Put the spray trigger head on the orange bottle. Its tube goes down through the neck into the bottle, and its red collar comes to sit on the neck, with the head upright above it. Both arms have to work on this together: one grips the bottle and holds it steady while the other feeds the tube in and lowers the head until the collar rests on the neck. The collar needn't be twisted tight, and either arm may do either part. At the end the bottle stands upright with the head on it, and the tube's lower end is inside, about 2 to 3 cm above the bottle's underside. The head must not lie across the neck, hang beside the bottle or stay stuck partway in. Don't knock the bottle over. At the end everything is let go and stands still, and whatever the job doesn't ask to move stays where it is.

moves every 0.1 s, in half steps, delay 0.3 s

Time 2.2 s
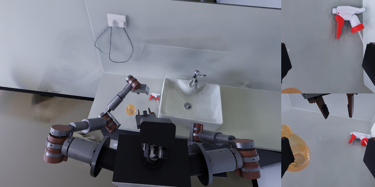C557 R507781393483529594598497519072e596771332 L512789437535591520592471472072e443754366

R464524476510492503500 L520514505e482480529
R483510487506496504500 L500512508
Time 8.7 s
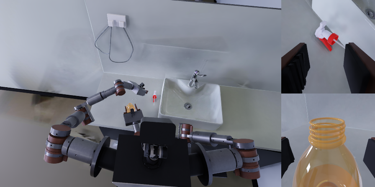C557 R483793409473508596596500527072e576763329 L514778435567569525558472424034e401751379

R506502504500472500500 L514522503463478492500
R504500504500472500500 L514524503463478492500
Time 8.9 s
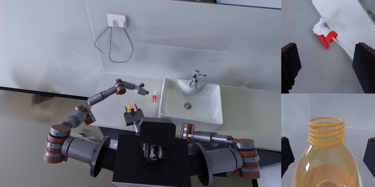C557 R483794409467509594594501533072e581765331 L514781435567571521563460434052e404751379

R504500504502474500500 L516520505463478492500
R502500502502472500500 L518520505464478494500
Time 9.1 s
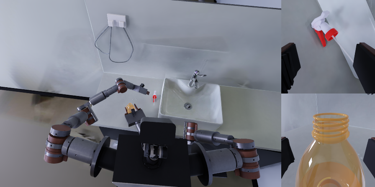C557 R483794409457509590590501543072e588766334 L516784435567572516567450445053e407752379

R502500502500474500500 L520520505464478494500e546500495
R504500506500476500500 L522520507463478492500e546500495
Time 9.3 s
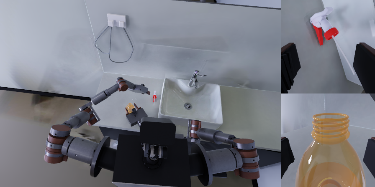C557 R483794409448509585585501552072e595767338 L517787436568572512570441459053e410752378

R504500504500484500500 L526520506461478492500
R504500504502492498500 L527520508463480492500
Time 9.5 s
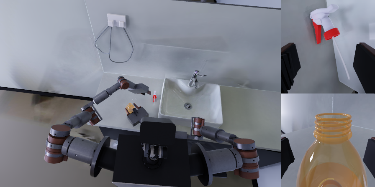C557 R482794409441509580581501559072e600766342 L518788436568572508571436470053e412751379

R500500500500496500489 L531522510472484494500
R500500502500498500489e504506494 L533526512476486496500
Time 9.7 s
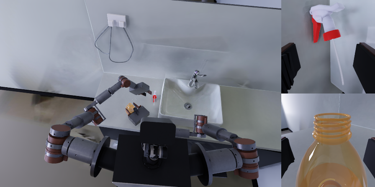C557 R483794409433509574574501567072e605765346 L521792437570571503571431489053e418751378

R500500500500500500486e501506492 L527520508484490497500
R502500500500502500489 L518514505492496499500
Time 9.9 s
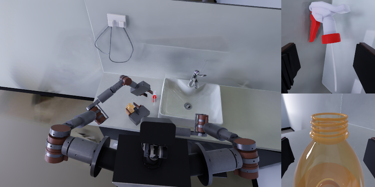C557 R483794409431509572572500569068e606764347 L524794438572570499570428503053e423749379

R500500498500500500494 L510506501
R500500500500500500495
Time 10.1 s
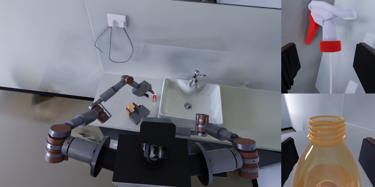C557 R483793410431509572572500570059e607764347 L527797439573569497569428512053e427747379

hold
R500500500500500500506
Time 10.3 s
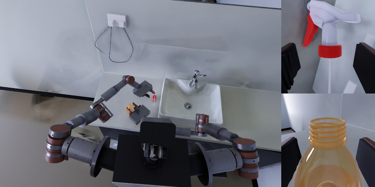C557 R483793410431508572572500569056e607764347 L528799439573568496568428515053e429745380

hold
R500500500500500500514 L504504502500498498500
